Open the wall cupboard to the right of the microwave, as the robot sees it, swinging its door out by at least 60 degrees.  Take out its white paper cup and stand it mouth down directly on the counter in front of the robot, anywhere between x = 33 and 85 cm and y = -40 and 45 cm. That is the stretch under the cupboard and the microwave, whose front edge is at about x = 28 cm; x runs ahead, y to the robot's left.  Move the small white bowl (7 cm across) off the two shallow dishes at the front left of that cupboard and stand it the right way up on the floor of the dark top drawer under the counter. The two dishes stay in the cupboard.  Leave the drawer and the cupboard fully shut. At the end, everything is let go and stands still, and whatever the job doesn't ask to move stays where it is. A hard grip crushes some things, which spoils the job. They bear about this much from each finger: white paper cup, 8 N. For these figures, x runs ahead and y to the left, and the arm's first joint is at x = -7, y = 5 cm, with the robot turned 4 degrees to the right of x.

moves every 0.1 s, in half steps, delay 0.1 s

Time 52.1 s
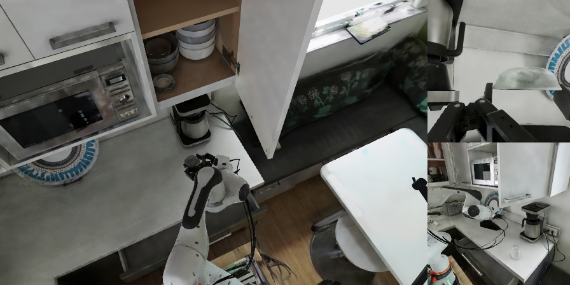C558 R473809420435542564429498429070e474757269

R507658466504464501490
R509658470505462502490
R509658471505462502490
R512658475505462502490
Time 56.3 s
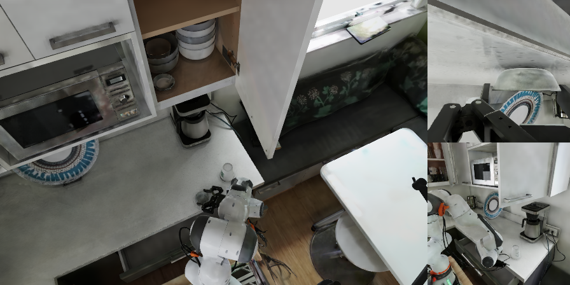C558 R480877405416541536460500408080e507751318

R499494504
R500492506
R500492506
R499494504
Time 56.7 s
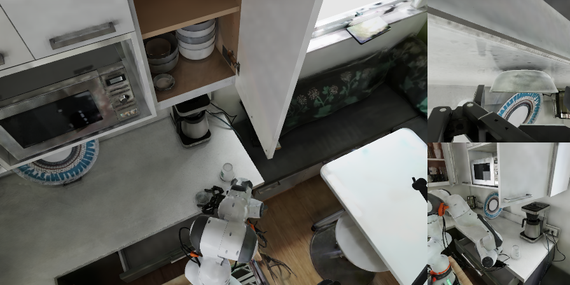C558 R480877405416541536460500408087e507751318

R498494505
R497496503
R497498503
hold
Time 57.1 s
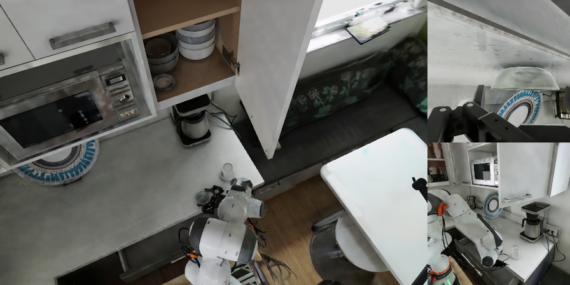C558 R480876405416541536460500408087e507750318

R501502502493506492500
R501504502486510484500
R503508501476520466500
R503508497467526454500
R501506491462532445500
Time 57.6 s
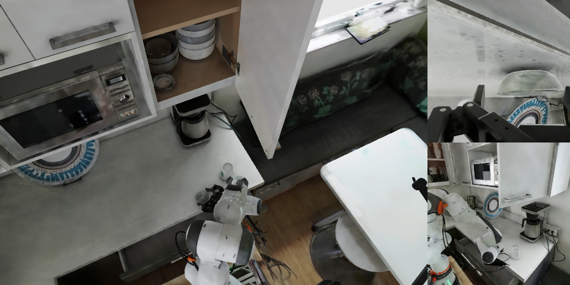C558 R481878407423552536455496411087e503750314

R503504484459534440500
R510506480458536438500
R514508478458536438500
R519514481459536440500
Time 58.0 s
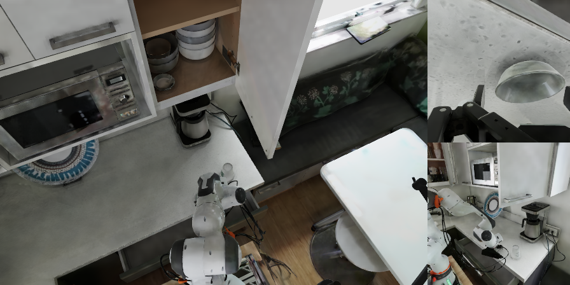C558 R480879407448579532440493420087e492748304

R521518482459538440500
R523520486464534449500
R524520490468530456500
R520514497480522473500
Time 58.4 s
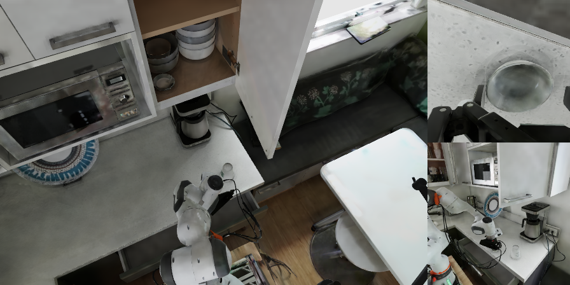C558 R481880405478596520427498432087e486749299

R517508501490512489500
R515506499493506498500
R512506498494502500500
R508506497
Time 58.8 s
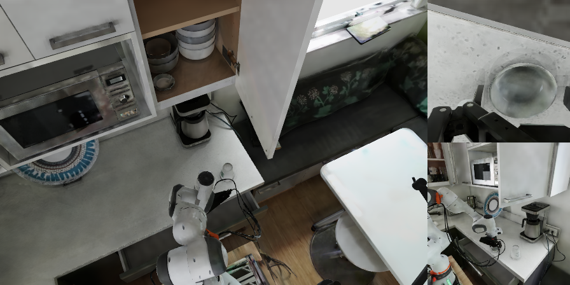C558 R483881405488598517422502437087e483749300

R505506496
R503506497
R499504498
R497504499
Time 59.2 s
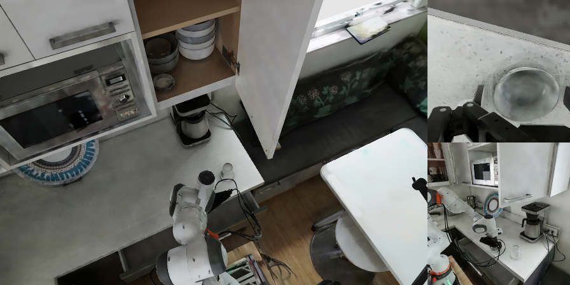C558 R484881405489598515422501438087e483750300

R496504501
R498504501
hold
hold
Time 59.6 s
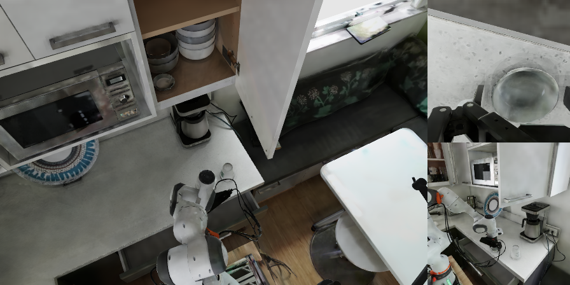C558 R483882404488598514422500438087e483749301

hold
hold
hold
hold
R500498500502500499460
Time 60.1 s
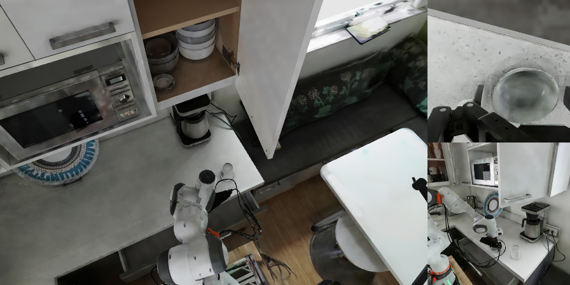C558 R483882404488598514422499438087e484749301

R500498500502500499460
R500498500502500499460
R500498500502500499460
R502500499502500499460
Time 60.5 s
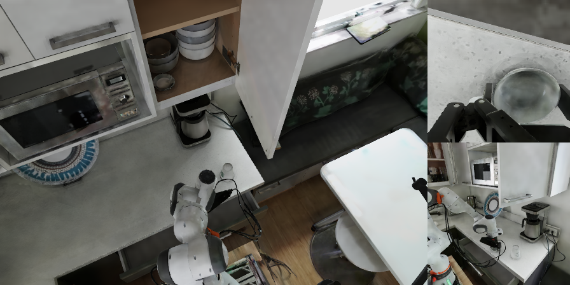C558 R483882405488598514422499438071e484749301

R502500499502500499460
R502500499502500499460
hold
hold
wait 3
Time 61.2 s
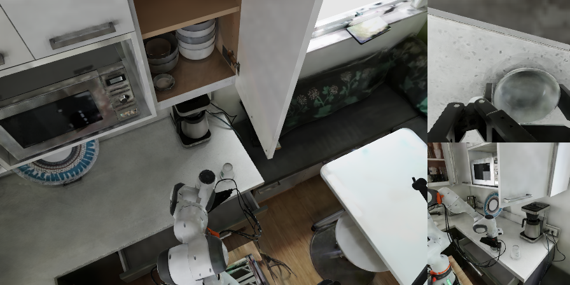C558 R483882405488598515422500438071e484749301

hold
R506478492
R510454486
R555448475498506501490
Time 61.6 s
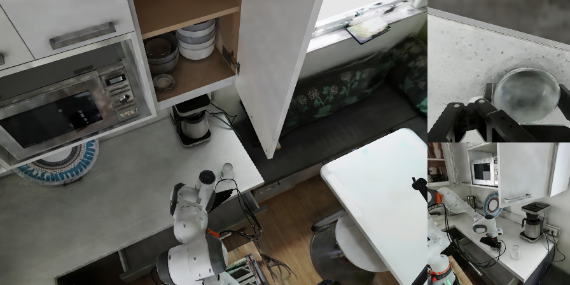C558 R484881405488598515422501438071e483750300

R593448464498512501490
R630468460498516501490
R646490459496518501490
R653506459495518504490
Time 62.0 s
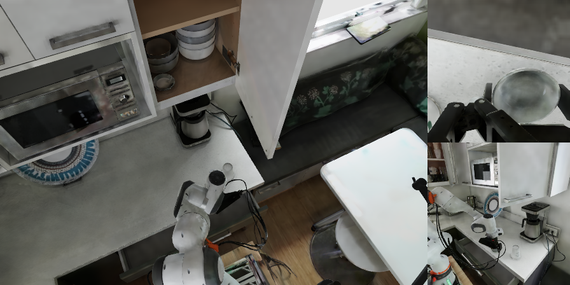C558 R498875402490598518418502442071e480750294

R653514461495518504490
R631514468495514504490
R606514477495512504490
R561512488494506502490
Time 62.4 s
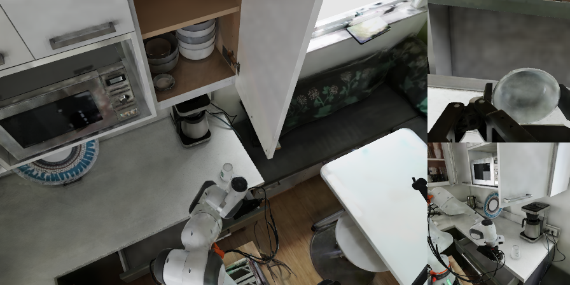C558 R521875397491598519413502451071e481750295

R530510496494502502490
R511506502
R506504506
R506502506
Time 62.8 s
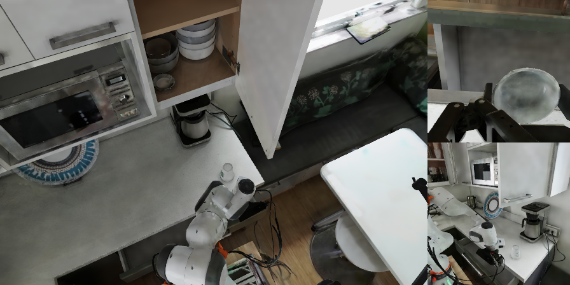C558 R526876395491598518412501453071e483749297

R506502506
R506502506
R504502505
R501502504
